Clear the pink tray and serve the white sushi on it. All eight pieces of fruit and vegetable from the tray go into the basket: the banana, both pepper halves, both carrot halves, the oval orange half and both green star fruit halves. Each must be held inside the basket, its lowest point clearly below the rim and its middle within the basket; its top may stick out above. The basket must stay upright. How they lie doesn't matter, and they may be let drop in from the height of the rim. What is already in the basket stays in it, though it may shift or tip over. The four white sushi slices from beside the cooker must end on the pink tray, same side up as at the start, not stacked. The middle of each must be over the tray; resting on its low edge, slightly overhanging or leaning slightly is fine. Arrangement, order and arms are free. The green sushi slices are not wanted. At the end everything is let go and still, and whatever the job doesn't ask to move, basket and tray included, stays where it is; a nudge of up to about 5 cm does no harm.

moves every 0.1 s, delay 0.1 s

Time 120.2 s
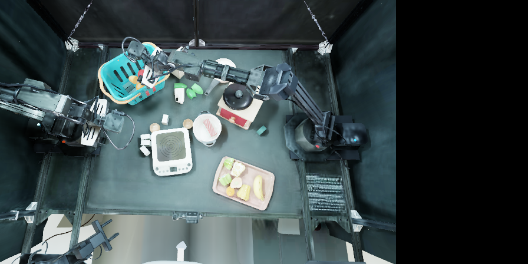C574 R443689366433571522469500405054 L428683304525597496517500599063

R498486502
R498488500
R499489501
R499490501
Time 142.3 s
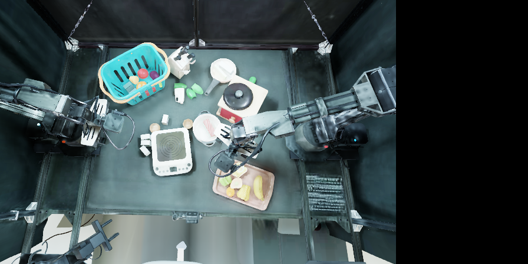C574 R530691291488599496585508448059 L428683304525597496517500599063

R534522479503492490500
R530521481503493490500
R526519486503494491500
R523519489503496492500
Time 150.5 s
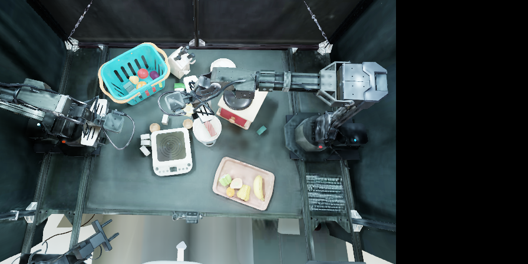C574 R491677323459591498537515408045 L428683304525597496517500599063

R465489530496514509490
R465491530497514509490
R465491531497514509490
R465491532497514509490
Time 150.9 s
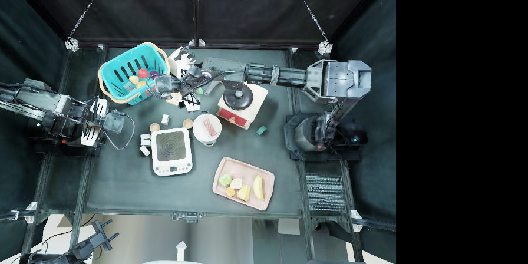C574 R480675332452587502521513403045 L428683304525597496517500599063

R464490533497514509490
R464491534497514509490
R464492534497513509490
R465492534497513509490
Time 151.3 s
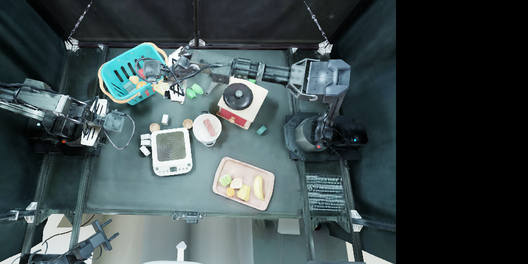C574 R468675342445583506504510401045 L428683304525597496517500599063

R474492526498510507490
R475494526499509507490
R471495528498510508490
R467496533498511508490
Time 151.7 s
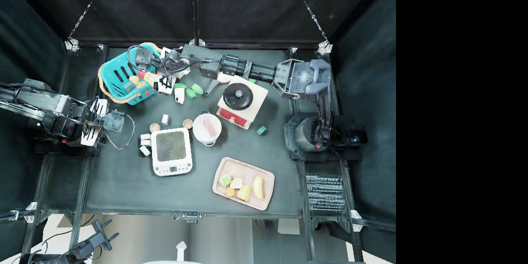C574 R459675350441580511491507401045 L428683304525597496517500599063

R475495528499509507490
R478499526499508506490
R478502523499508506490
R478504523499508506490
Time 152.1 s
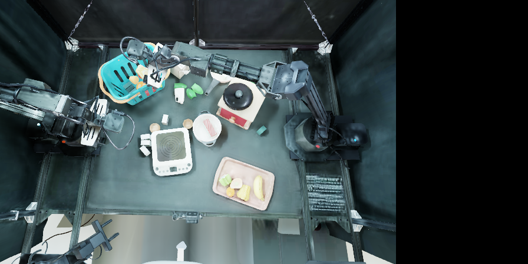C574 R450678358438577515480504402045 L428683304525597496517500599063

R482501521500506506490
R489496516500504505490
R493496512500504505490
R494497509500504505490
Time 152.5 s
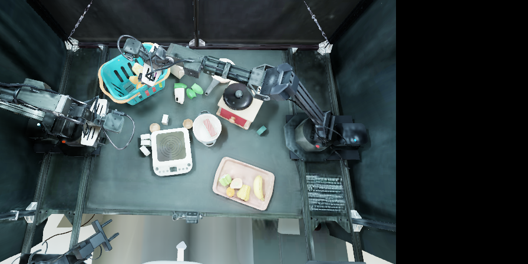C574 R446682362437575518475502403045 L428683304525597496517500599063

R495499509500504504490
R497502508500503503490
R497503507500502502490
R497503508500502502490
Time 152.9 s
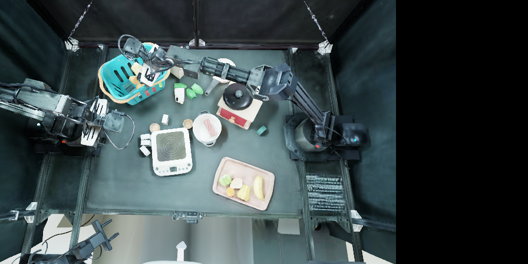C574 R444684364435574519472500404045 L428683304525597496517500599063

R498502508500503502490
R497498508500503503490
R498497507501502503519
R499495506501501502519
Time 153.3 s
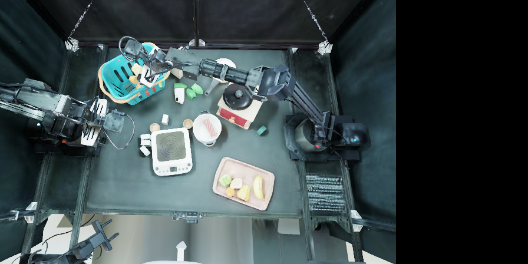C574 R443687364435573520470500405045 L428683304525597496517500599063

R500495505500501502516
R500492505
R500493505
R500492505
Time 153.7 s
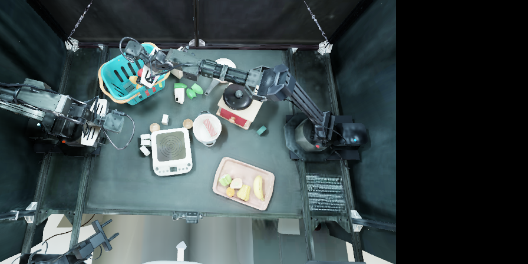C574 R443688364435573520470500405062 L428683304525597496517500599063

R500491505
R500493503
R500493501
R499493500
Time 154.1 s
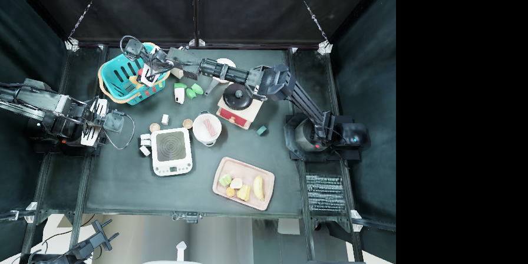C574 R443687366435573521469500405062 L428683304525597496517500599063

R499494499
R499494499
R499495499
R499494499
R499494500
R499494500
R500496499
R500496500
hold
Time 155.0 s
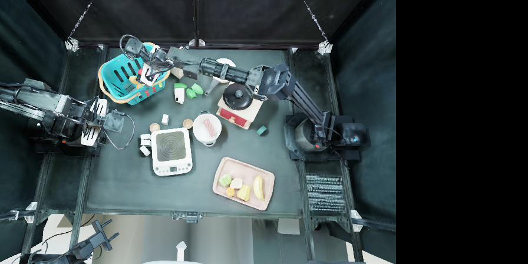C574 R443686366434572521469500405062 L428683304525597496517500599063

hold
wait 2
R506488493500501498500
R512474485498502496500
R519473475498502494500
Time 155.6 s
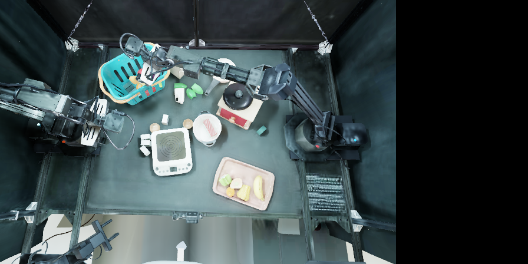C574 R445684366435573521467499405062 L428683304525597496517500599063

R523478468498502494500
R525486464497501493500
R518496474498500494500
R520503476498501494500
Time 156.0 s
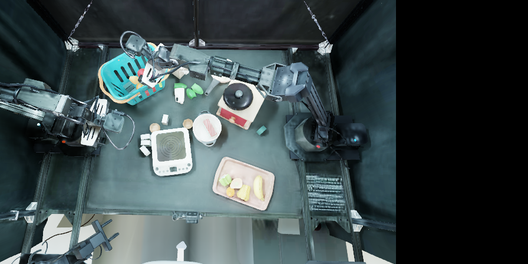C574 R451674356439577521465498406062 L428683304525597496517500599063

R524507474497502492500
R528506468497503491500
R520506473498501493500
R520510472498501493500
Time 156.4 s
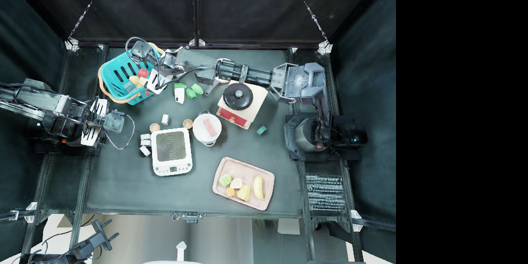C574 R459672348445581520461497408062 L428683304525597496517500599063

R524513471497502492500
R529514469497503490500
R521512475498501492500
R521515473498501492500
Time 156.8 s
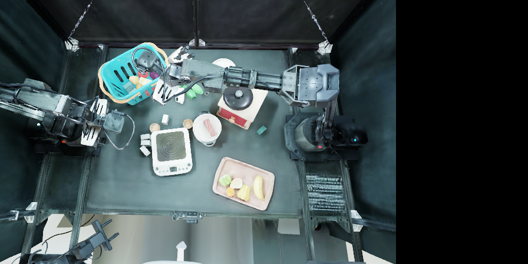C574 R467673339451585519458496410062 L428683304525597496517500599063

R525518472497502490500
R528519469496503489500
R521517475497501491500
R521517474498501492500
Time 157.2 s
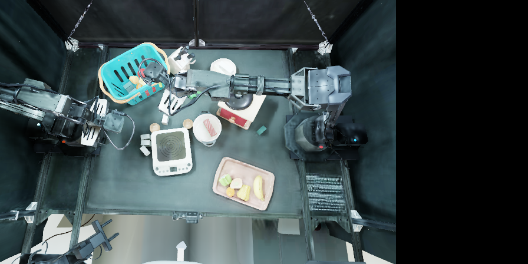C574 R474675330459590517454495411062 L428683304525597496517500599063

R525520472497502490500
R529522469496503489500
R522519475498501491500
R522520474498501491500
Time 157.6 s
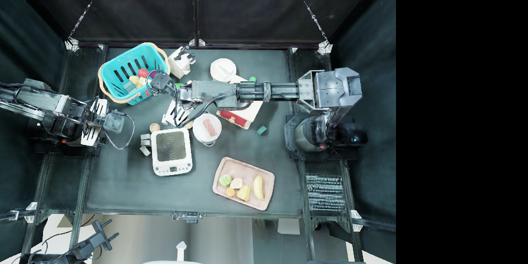C574 R482677321466593514450495413062 L428683304525597496517500599063

R525521473497502490500
R529523469496503488500
R523520475498501490500
R523520475498501491500
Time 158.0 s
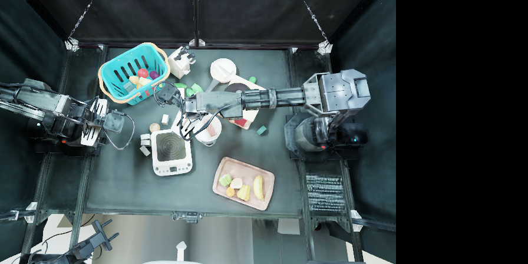C574 R489680312474596511447495416062 L428683304525597496517500599063

R526521473497502490500
R530522469497503489500
R523520475498501491500
R524520475498501491500
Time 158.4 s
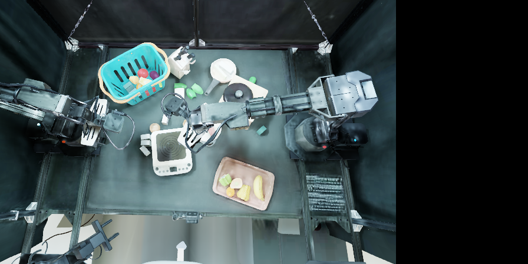C574 R497683303481598508443496418062 L428683304525597496517500599063

R527521474498502490500
R531523470497502489500
R524521475498500491500
R524520476499500492500
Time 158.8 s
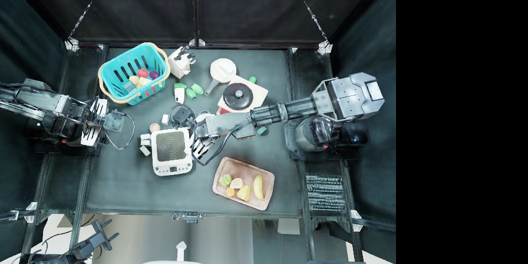C574 R504687294488599504440496420062 L428683304525597496517500599063

R526521475499501491500
R527522475499501491500
R525520476499500492500
R521519482499500493500
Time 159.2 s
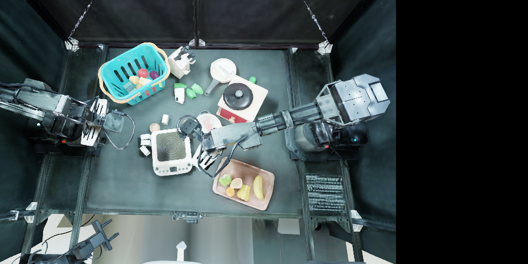C574 R511689286493600502438497421062 L428683304525597496517500599063

R518518486500500494500
R516517489501500494500
R514516490501500494500
R513515492501499494500
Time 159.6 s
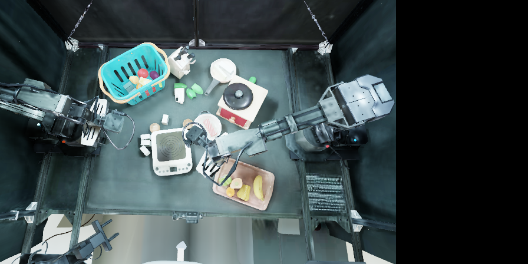C574 R515691280496600500437497422062 L428683304525597496517500599063

R512515494501499495500
R512515494501499495500
R511514493501499495500
R511515494501500495500
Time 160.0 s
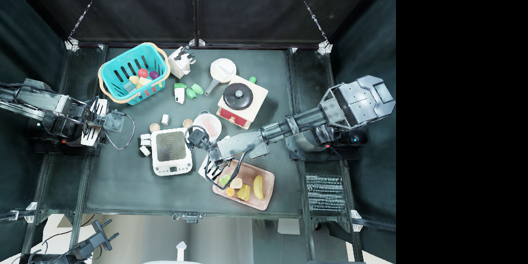C574 R517692278497600499437498423062 L428683304525597496517500599063

R510514497502499495500
R508514498502499495500
R507513500502499496500
R507513501502499496500
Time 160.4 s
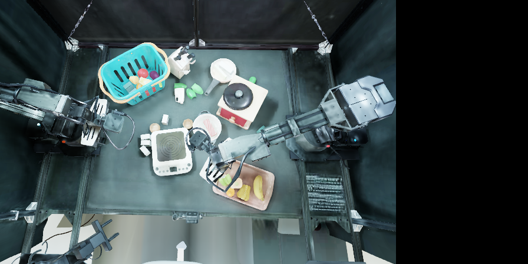C574 R518692277498600499436498423062 L428683304525597496517500599063

R507513501502499496500
R506513500502499496500
R504511501502499496500
R504510501502499497500
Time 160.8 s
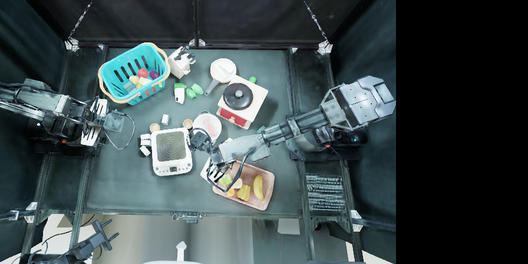C574 R519693277499600499437499423062 L428683304525597496517500599063

R502508501
R501505500
R500503500
hold
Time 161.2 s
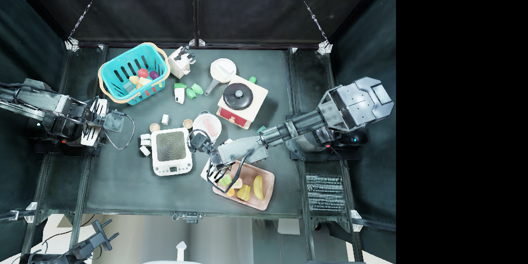C574 R520695277501600500437501422062 L428683304525597496517500599063

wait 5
R508502490499506500500
R516504479499512500500
R521509472499515500500
R521511472499516501500
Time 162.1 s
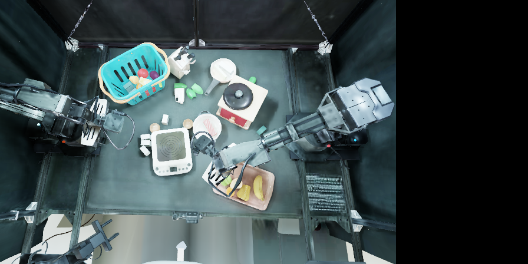C574 R523698273503600501430503429062 L428683304525597496517500599063

R513518482499513501500
R506522491499509501500
R502519496499505501500
R502520499
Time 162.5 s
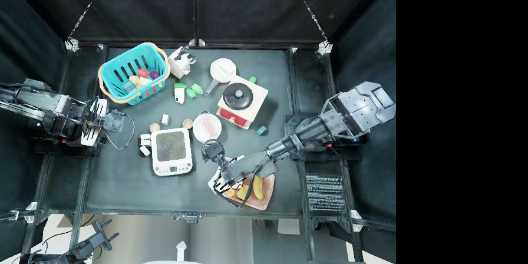C574 R528705267502600500420501440062 L428683304525597496517500599063

R502518500
R501516500
R501512500
R501511499
